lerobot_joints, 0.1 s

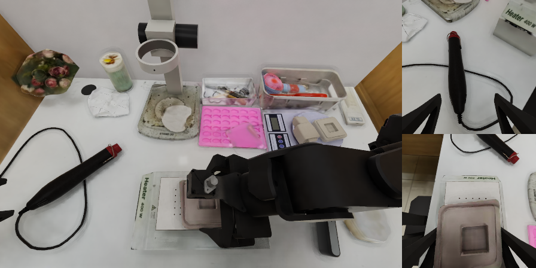R joints -49 31 88 -145 -48 -16 66, 268 15 169, -1 65 -76, 100 2 1, 74. L joints 69 -113 -108 116 47 -36 2, 281 392 141, 42 -55 -72, -79 -61 1, 69. Torso joints 80. Base. Camera 218 25 485, 50 0 -87, 0 -100 0
{"right_j1.pos": -49.2, "right_j2.pos": 31.3, "right_j3.pos": 87.8, "right_j4.pos": -145.4, "right_j5.pos": -48.0, "right_j6.pos": -15.8, "right_j7.pos": 66.4, "right_grip.pos": 74, "left_j1.pos": 69.0, "left_j2.pos": -113.1, "left_j3.pos": -107.7, "left_j4.pos": 116.0, "left_j5.pos": 47.3, "left_j6.pos": -36.4, "left_j7.pos": 1.5, "left_grip.pos": 69, "t1.pos": 80.0, "forward.pos": 0.0, "left.pos": 0.0, "turn_left.pos": 0.0}

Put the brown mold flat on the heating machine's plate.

{"right_j1.pos": -48.9, "right_j2.pos": 31.5, "right_j3.pos": 87.8, "right_j4.pos": -144.9, "right_j5.pos": -48.0, "right_j6.pos": -15.3, "right_j7.pos": 66.2, "right_grip.pos": 96, "left_j1.pos": 69.0, "left_j2.pos": -113.1, "left_j3.pos": -107.7, "left_j4.pos": 116.0, "left_j5.pos": 47.3, "left_j6.pos": -36.4, "left_j7.pos": 1.5, "left_grip.pos": 70, "t1.pos": 80.0, "forward.pos": 0.0, "left.pos": 0.0, "turn_left.pos": 0.0}
